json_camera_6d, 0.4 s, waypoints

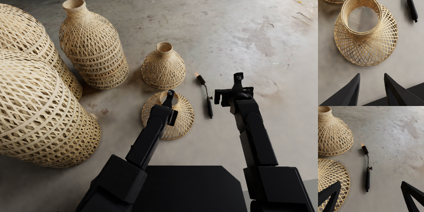R 314 -69 639, 11 -45 88, 99 -6 -16, 99. L 34 46 663, 15 11 98, 94 30 -17, 40. Base. Camera 888, 0 -50 -87
{"right": {"position": [0.314, -0.069, 0.639], "rotation": [-0.127, -0.890, -0.438, 0.985, -0.063, -0.158], "gripper": 0.099}, "left": {"position": [0.034, 0.046, 0.663], "rotation": [0.313, -0.948, 0.055, 0.938, 0.299, -0.175], "gripper": 0.040}, "base": [0.000, 0.000, 0.000]}

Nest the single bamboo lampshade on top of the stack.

{"right": {"position": [0.314, -0.069, 0.639], "rotation": [-0.127, -0.890, -0.438, 0.985, -0.063, -0.158], "gripper": 0.099}, "left": {"position": [0.034, 0.047, 0.663], "rotation": [0.312, -0.948, 0.056, 0.938, 0.299, -0.175], "gripper": 0.040}, "base": [0.020, 0.002, -0.021]}
